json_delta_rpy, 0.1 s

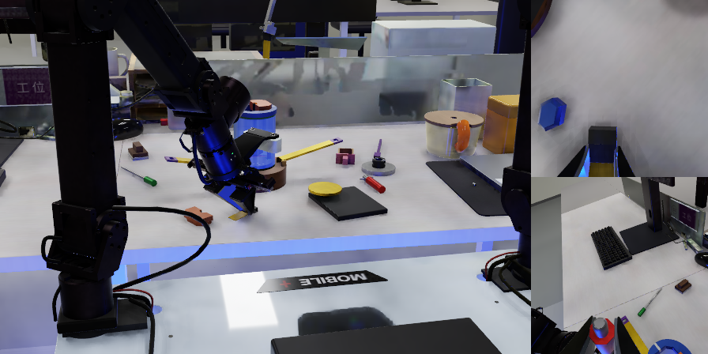R 357 -8 362, 27 93 -26, 91 -33 -25, 13. L 264 64 13, 27 -38 -89, -80 -60 1, 17. Camera -726 238 437, 92 -19 -35, -20 -98 1

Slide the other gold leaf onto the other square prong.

{"right": {"position": {"x": -0.2, "y": 0.1, "z": -6.5}, "grip": 0.00}, "left": {"position": {"x": 0.5, "y": -0.5, "z": 3.2}, "rotation": {"roll": -0.1, "pitch": 0.0, "yaw": -0.1}, "grip": 0.00}}
